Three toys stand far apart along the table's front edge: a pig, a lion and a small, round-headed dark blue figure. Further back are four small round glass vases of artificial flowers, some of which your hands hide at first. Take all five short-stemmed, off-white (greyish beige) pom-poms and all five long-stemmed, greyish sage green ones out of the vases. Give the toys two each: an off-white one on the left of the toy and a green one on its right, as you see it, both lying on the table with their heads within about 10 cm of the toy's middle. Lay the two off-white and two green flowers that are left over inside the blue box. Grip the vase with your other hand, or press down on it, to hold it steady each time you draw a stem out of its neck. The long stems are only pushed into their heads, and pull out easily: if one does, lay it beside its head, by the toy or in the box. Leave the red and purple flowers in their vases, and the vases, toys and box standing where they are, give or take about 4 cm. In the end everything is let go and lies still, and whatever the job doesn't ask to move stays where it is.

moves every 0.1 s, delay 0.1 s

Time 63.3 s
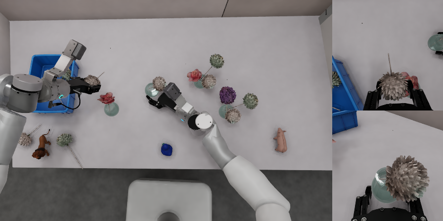C575 R486720328428534561565499576060e570670225 L432689326528585545591491460047e388637219

L464506503503482494490
L464507502503482494490e489502482
L464508502503481494490e489499483
L462511502502481496490
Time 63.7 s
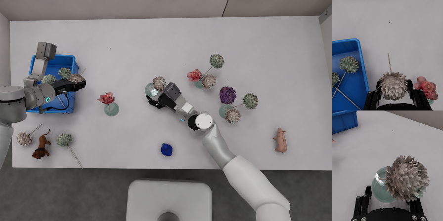C575 R486720328428534561565499576060e570670225 L415691328521579557598482489047e384641211

L464513502502482495490
L466515502502483494490
L465518501502482495490
L468522501502483495490
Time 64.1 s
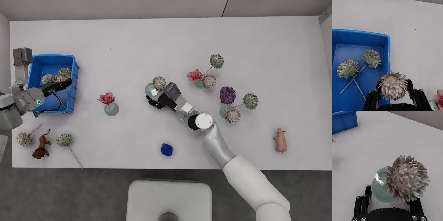C575 R486720328428534561565499576060e570670225 L403696330513576564596475510047e382643208

L471525501501484495490
L476529501501486496490
L485528502501489497490
L491523500500492497490
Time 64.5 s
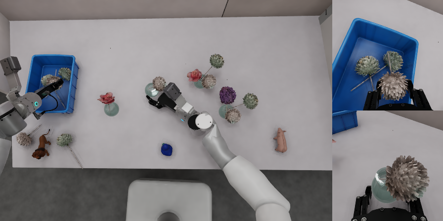C575 R486720328428534561565499576060e570670225 L394706331504574567591469528047e382646206

L494518501500495498490
L495516501501496499490
L496514500
L497513499499498499490
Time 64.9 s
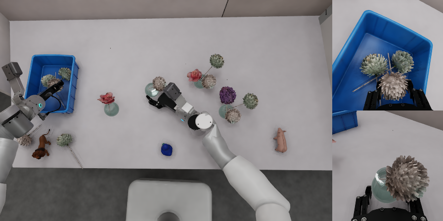C575 R486720328428534561565499576060e570670225 L392712332502573568588466533047e384649206

L497510500
L499509500500498500490
L498508500
L499509499
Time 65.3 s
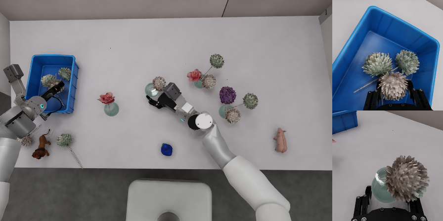C575 R486720328428534561565499576060e570670225 L391715333501573569587466536047e385650207

L498509500
L499508499
L500506497
L500506497
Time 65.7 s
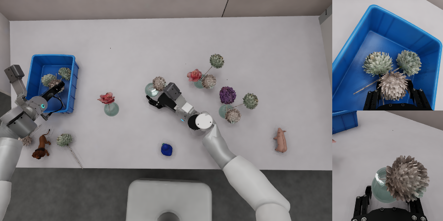C575 R486720328428534561565499576060e570670225 L391716333501572569587465535047e385651207

L500506497
L500506497
L500506497
L500506497
L500506497
L500506497
L500506497499500500520
L500506497499500500520
L500506496499500500517
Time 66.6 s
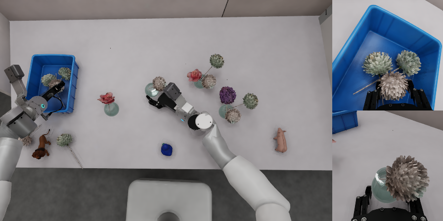C575 R486720328428534561565499576060e570670225 L391716333501572569587465535061e385651207

L499505497499500500505
L500489495
L499477490
L508466488501503500500
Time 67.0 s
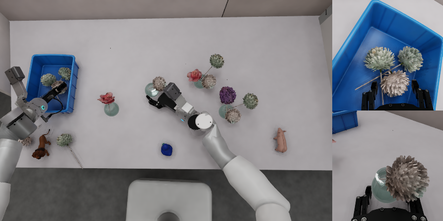C575 R486720328428534561565499576060e570670225 L390714330501573568587465536066e383649205

L519461487502506500500
L528467492504510500500
L531476495505512500500
L534485497504513500500
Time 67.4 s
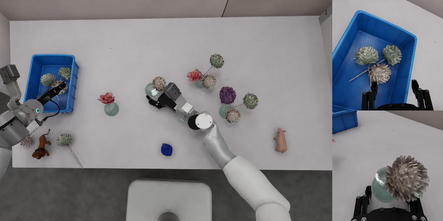C575 R486720328428534561565499576060e570670225 L402700326511570571591464521066e379644200

L534487499504514500500
L536490500505515500500
L535490501505515500500
L536493501505515500500
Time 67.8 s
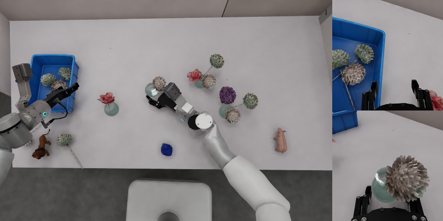C575 R486720328428534561565499576060e570670225 L416697326527565571593463499066e379644200

L537493502505516499500
L538495501505516499500
L536495503505516499500
L537497503505516499500
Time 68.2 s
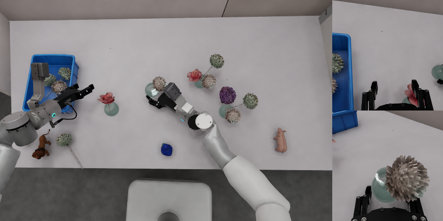C575 R486720328428534561565499576060e570670225 L430695325542560567590463477066e381645203

L536497503506516500500
L536498503506516500500
L536499503505516499500e513510516
L536500503505516499500e515510518
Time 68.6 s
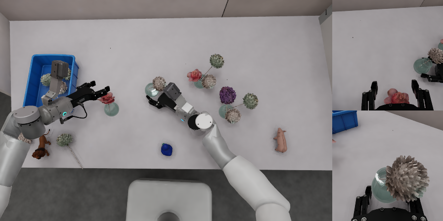C575 R486720328428534561565499576060e570670225 L445695325558556560581466453066e385648209

L536500504505516499500
L535501504505515499500
L536502504505515499500
L536503504505514500500
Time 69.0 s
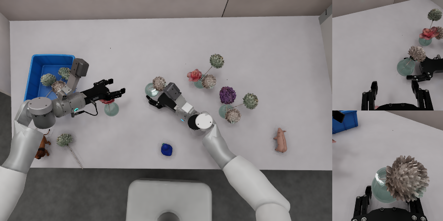C575 R486720328428534561565499576060e570670225 L462697326573550547566469431066e394650219

L535504504505514500500
L535505504505514499500
L534507505504512499500
L534509505503511500500
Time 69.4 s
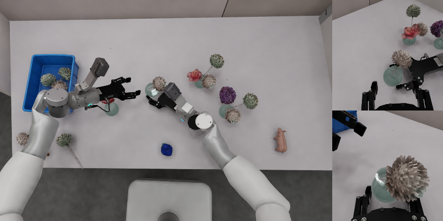C575 R486720328428534561565499576060e570670225 L477700327581547535551473418066e404651227

L533509505503510500500
L520505504502506500500
L515506504
L515508505501501500500
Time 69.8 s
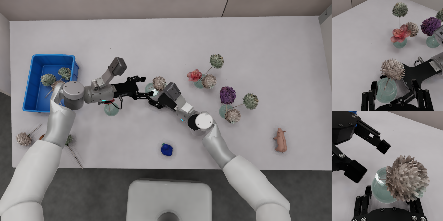C575 R486720328428534561565499576060e570670225 L485702328583546530545475414066e413652233

L518508503
L513506503
L509505503
L508505503
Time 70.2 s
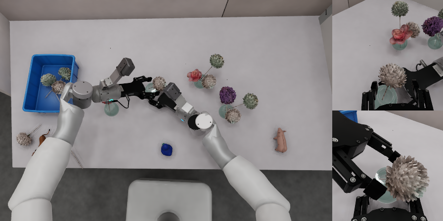C575 R486720328428534561565499576060e570670225 L491705329584546529544475413066e418653235

L506504503
L506503502
L506503502
L506503502
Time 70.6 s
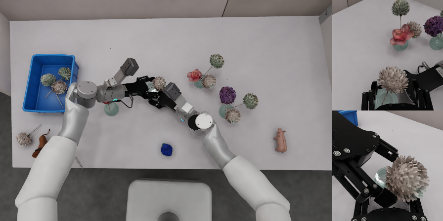C575 R486720328428534561565499576060e570670225 L494708330584546529544476413066e422653236

L505503502
L503501501
hold
hold
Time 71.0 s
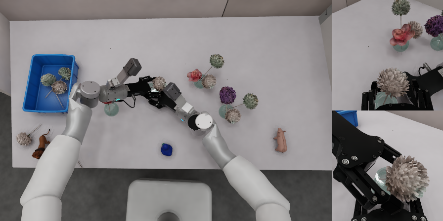C575 R486720328428534561565499576060e570670225 L495708330584546529544475413066e424653237

hold
L500495502
L500491504
L500493503
L500498501
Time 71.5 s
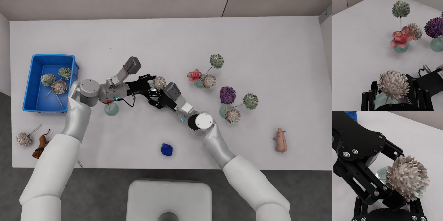C575 R486720328428534561565499576060e570670225 L495706331584546529544476413066e424652237

hold
hold
L500500500500501500460
L500500500500501500460
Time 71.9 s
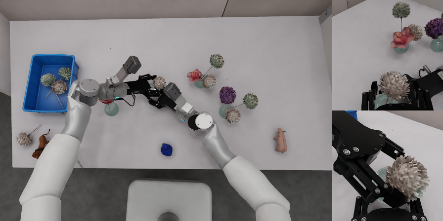C575 R486720328428534561565499576060e570670225 L495706331584546529543476413054e424652237

L500500501500500500465
L500500500500500500472
L500500500500500500472
L499500500500500500472
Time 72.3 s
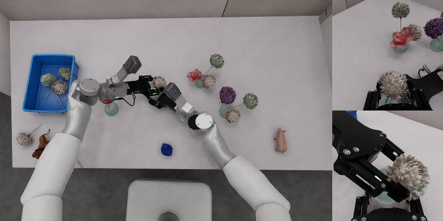C575 R486720328429534561565499576060e570670225 L495706331584546529543476413047e425652238

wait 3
L500500500
L507491502
L515482505
L524468507
L528461507
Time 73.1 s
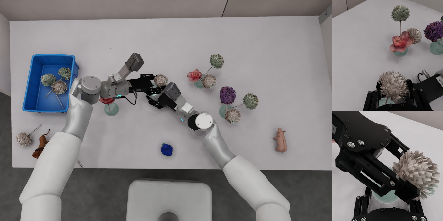C575 R486720328429534561565499576060e570670225 L499701332583547529544475414047e425650238

L521466505
L512475503
L505488501
L502494501
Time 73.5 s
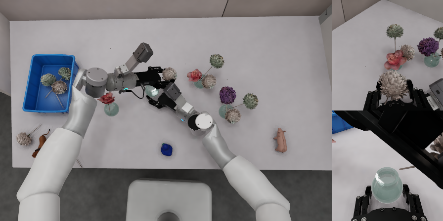C575 R486720328429534561565499576060e570670225 L505691334584546529543476413047e425648240

hold
hold
L501498500
hold
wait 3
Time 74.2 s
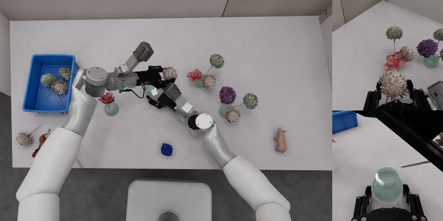C575 R486720328429534561565499576060e570670225 L505691334584546529543476413047e424647240

R500500500500500500514 L489497500500499501490
R500500500500500500514 L477494500499499502490
R500500500500500500511 L467494500499497503490
L465495498499497504490
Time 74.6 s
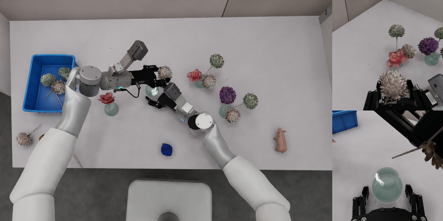C575 R486720328429534561565499576072e572670225 L495689334581549531546476415047e418646238

R507498496 L464498496498497505490
R513496491499501500500 L464499496498496505490
R518495489498503500500 L464500496499496505490
R518494487497503500500 L464501495498496505490
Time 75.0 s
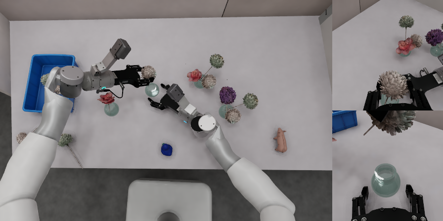C575 R491718325430536562567501575072e577670222 L480688333576556534553478418047e408644234

R520491487496504499500 L464502495497496506490
R520489487496505499500 L464501495498496506490
R522484486496506499500 L464501496498496506490
R525482485495507499500 L464503495498495506490
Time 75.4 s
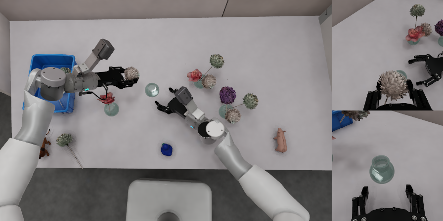C575 R499714320435541564572504570072e585670217 L467688332570562536559479422047e401642230

R526478486494507499500 L466502495498495506490
R526477486493507499500 L468503495498496506490
R518482491496506499500 L478502497499498504490
R518483492496506499500 L477502497498497504490
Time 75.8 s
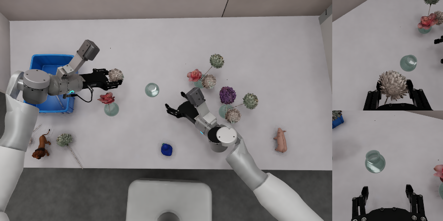C575 R509706315443547567579508561072e594669212 L454689331563567539565482426046e396639227

R522481488493507499500 L472503496498496505490
R520482493496506499500 L477502497499497504490e494501494
R519482492496506499500e505503490 L477503496498497504490e495501494
R524482489493508498500e504504489 L475503495498497504490
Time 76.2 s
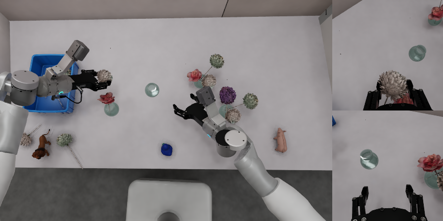C575 R518699310452556568585512551072e597669208 L443690330556573540570485430046e393638224

R519483493495507499500 L477503497498497504490
R520484493496507499500 L476503496498497504490
R525484490494508499500 L469505495498496505490
R525483491494507499500 L461506495497495506490
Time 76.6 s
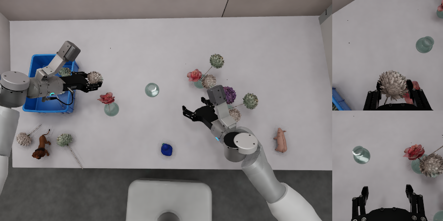C575 R528693306460562567590515540072e598670205 L431691328549577541574488434046e390637222

R523485493495506499500 L463506495497495506490
R522487493496506499500 L463506495498495506490
R522488493496507499500e513489500 L463507494498495506490
R523490492496506499500e518483501 L463509494497496506490
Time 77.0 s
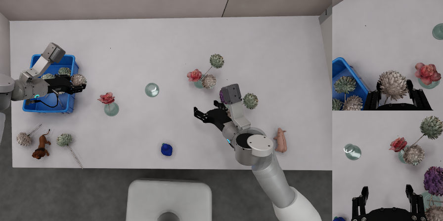C575 R535689303465567566593518531072e600669203 L418693327541581542579492439046e388635220

R525490493496505497500 L464509494497496506490
R524492493496506498500 L464510495498496505490
R524492494497506499500e517483498 L464511494498496505490
R524496492496505499500e522478496 L464515494498496505490
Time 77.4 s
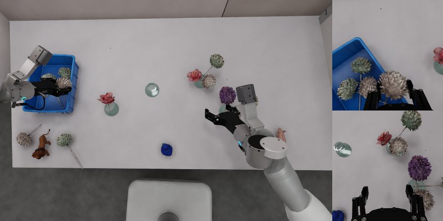C575 R545686299472572564596518522072e606664202 L404697325532585541583496444046e386634219

R526498492496505497500 L466516494498496504490
R525500492497504498500 L467520493497496504490
R525502493497504499500 L469524493498497504490
R523505493498503499500e517482488 L476526494
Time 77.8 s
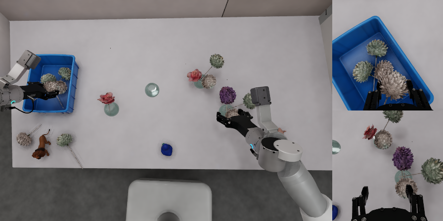C575 R555686296477576561597517515072e612657198 L391703324525587542586500448046e386634219

R519506494e516482488 L483526495
R516507493499501499500 L487523495
R508504496 L493514496
R506503498 L495512497
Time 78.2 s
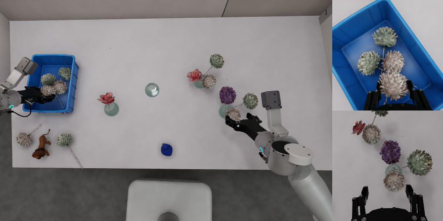C575 R561688294479576561598517513072e617652194 L385710323524588541586500449046e388637220

R506504498 L497513498
R508505497 L497515497
R506504498e506490496 L497513497
R505503498e506490498 L498511498
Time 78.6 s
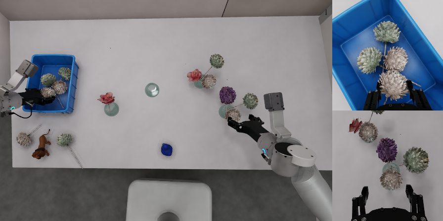C575 R563689293478576561598517513072e618651192 L384714323524588542586501449046e389638221

R505503498 L498510498
R504503498 L499510497
R504504498 L499510497
R503502499 L499508498
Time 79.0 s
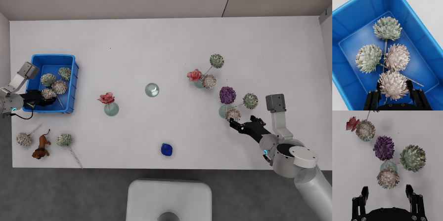C575 R565691292478576561598517513072e620648191 L383717323524588541586501449046e390639222

L500504499
L500503498
L500503498
L500502498
L500502499
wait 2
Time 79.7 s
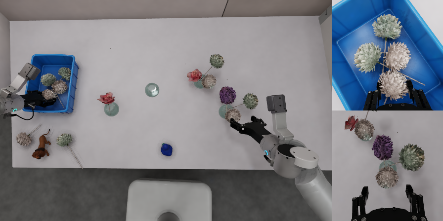C575 R565691292479576561598517513072e620648191 L383718322524588541586500449046e391639222

hold
hold
L500500500499500500521
L500500500499500500521
L500499501500500500517
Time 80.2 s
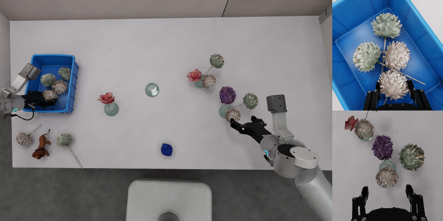C575 R565691292479576561598517513072e620648191 L383719322524588540586500448062e391639222

hold
hold
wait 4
L501488501
L502476501
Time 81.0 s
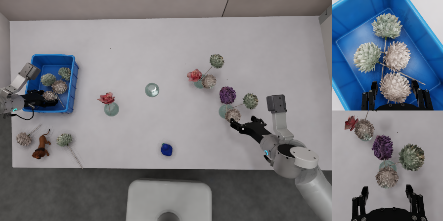C575 R565691292479576561598517513072e620648191 L383717322524588540586500449065e390638222

L510464502502501499500
L518459501502502498500
L531462500503504497500
L540467499505506496500
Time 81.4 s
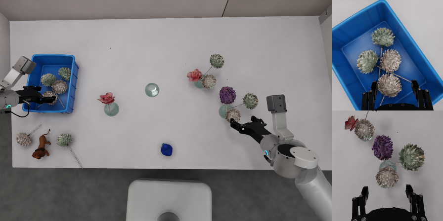C575 R565691292479576561598517513072e620648191 L390702322527587541585499447065e385635217

L541478497504506496500
L537486496503505496500
L536491495503505496500
L535493495504505496500
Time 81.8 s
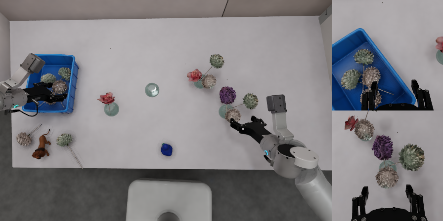C575 R565691292479576561598517513072e620648191 L406695321536583544580497440065e382634212

L536495495503505496500
L537496494503505496500
L537496495504505495500
L536498494504506495500
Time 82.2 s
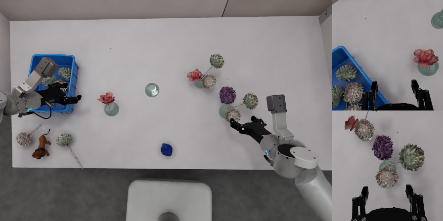C575 R565691292479576561598517513072e620648191 L421693319544578545576495435065e381635210

L536499494503506496500
L537500494503505496500
L538500495504505495500e502512498
L538501494504506495500e503513499
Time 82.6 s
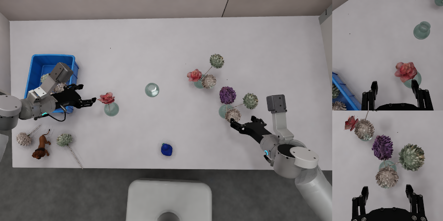C575 R565691292479576561598517513072e620648191 L437692316553571546569494428065e381638209

L538502494504506495500
L538502494503506495500
L538503494503506495500
L538503495504505495500
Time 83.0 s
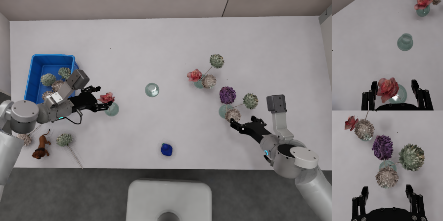C575 R565691292479576561598517513072e620648191 L450692314561566545563494423065e383642209

L538504494504505495500
L538505494503506495500
L537505494503506495500
L537506494504506496500
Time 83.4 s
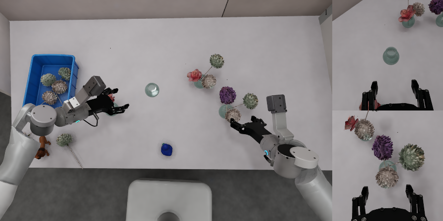C575 R565691292479576561598517513072e620648191 L465693312569558543557494418065e385646211

L537507493503505496500
L538507493503505496500
L537508494503506496500
L537509494503506495500
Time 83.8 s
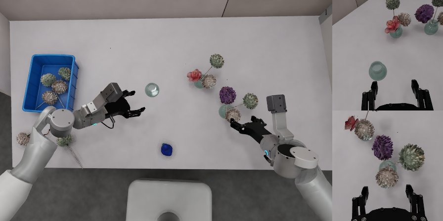C575 R565691292479576561598517513072e620648191 L480695310575552541550496413065e390651214

L536509494503505495500
L535510494503504496500
L535510494502504497500
L536511494502505496500e520518507
